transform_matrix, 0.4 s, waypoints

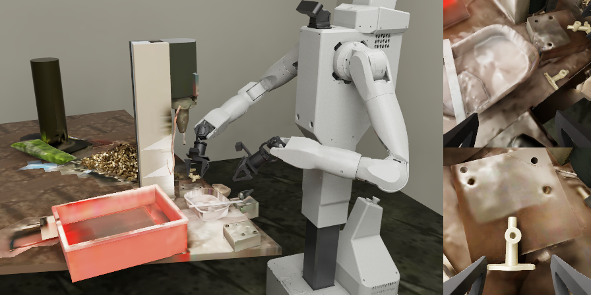R 584 -178 48, 34 48 -80, 85 -52 5, 60. L 475 71 136, 67 -37 -65, -49 -87 0, 70. Base. Head -6 56. Camera 1096 1687 888, -31 -89 -34, -95 33 0
right matrix: 0.398 0.851 0.343 0.584 0.701 -0.523 0.485 -0.178 0.592 0.048 -0.805 0.048; gripper: 0.060
left matrix: 0.563 -0.490 0.666 0.475 -0.319 -0.872 -0.372 0.071 0.763 -0.002 -0.647 0.136; gripper: 0.070
base: 0.000 0.000 0.000
head: -0.100 0.979

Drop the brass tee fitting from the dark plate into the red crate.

right matrix: 0.410 0.858 0.311 0.551 0.704 -0.514 0.490 -0.200 0.580 0.018 -0.814 0.058; gripper: 0.062
left matrix: 0.579 -0.501 0.643 0.477 -0.329 -0.865 -0.379 0.042 0.746 0.008 -0.666 0.122; gripper: 0.071
base: 0.000 0.000 0.005
